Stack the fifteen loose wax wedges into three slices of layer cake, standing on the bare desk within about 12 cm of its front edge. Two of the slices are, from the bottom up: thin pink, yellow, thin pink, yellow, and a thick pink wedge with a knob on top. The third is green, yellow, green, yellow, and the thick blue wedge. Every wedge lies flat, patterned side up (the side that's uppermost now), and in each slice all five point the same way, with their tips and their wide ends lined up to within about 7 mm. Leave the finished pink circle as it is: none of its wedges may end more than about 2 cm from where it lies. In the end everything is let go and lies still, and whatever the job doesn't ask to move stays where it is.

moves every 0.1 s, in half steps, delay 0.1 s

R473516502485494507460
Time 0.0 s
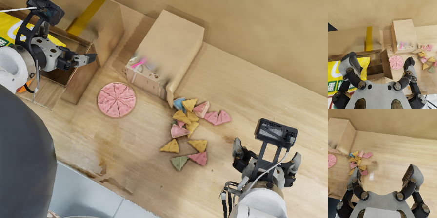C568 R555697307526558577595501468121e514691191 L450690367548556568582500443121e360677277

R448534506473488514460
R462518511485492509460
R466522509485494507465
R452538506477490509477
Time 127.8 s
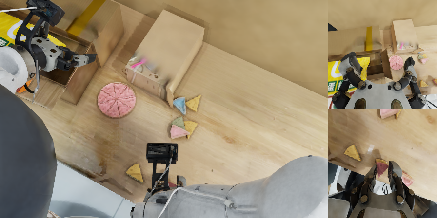C568 R505733293507588546600494498029e545612262 L450690367548556568582500443121e360677277

R502508508
R502512503
R500512500
R500510500
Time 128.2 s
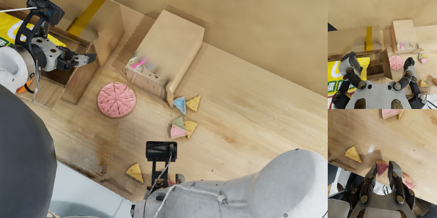C568 R505735294506588546600494498029e543611263 L450690367548556568582500443121e360677277

R500506500
hold
hold
hold
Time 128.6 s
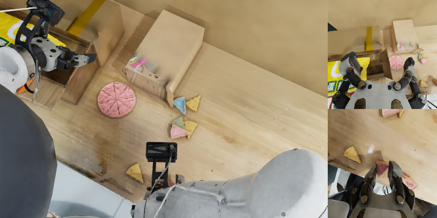C568 R505736294506588546600494498029e543612264 L450690367548556568582500443121e360677277

R500500500500500500514
R500500500500500500514
R500500500500500500510
hold
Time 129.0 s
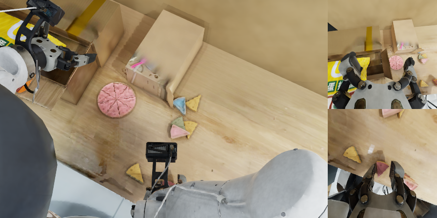C568 R505736294506588546600494498041e543612264 L450690367548556568582500443121e360677277

hold
hold
R498488497
R498474492
R505468511496486500514
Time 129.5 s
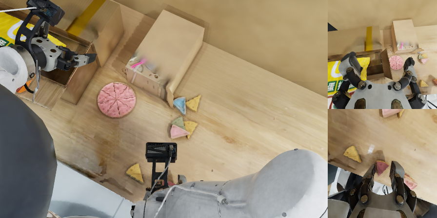C568 R505734294506589546600494498041e542611263 L450690367548556568582500443121e360677277

R511470533493470500514
R525474557493466497509
R530480561493466497500
R531484563495466496500
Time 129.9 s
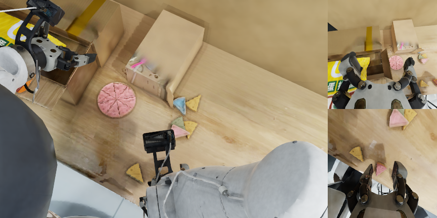C568 R505730299495591541598496519055e539600263 L450690367548556568582500443121e360677277

R529488559494466494500
R525492557492466495500
R524494555492466495500
R525496553494466494500
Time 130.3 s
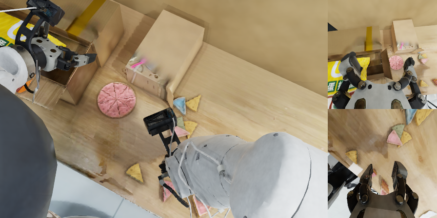C568 R509728310487594533590497544055e534596264 L450690367548556568582500443121e360677277

R523498549494464494500
R521502541493466493500
R518502538493468493500
R514504534494466494500
